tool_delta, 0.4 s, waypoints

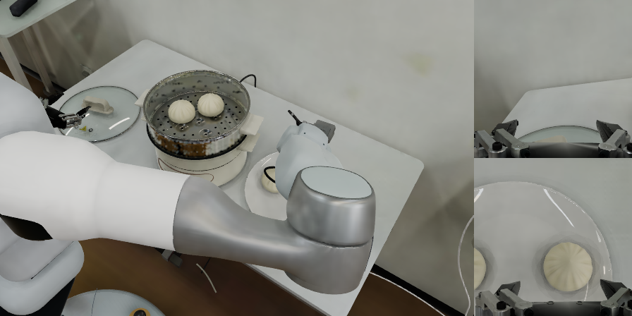R 213 850 614, 30 90 31, 82 -8 -56, 90. L -483 806 917, 33 22 92, 90 23 -38, 90. Camera 966, 0 76 65, 100 0 0

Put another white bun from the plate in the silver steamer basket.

R493516513499500501501
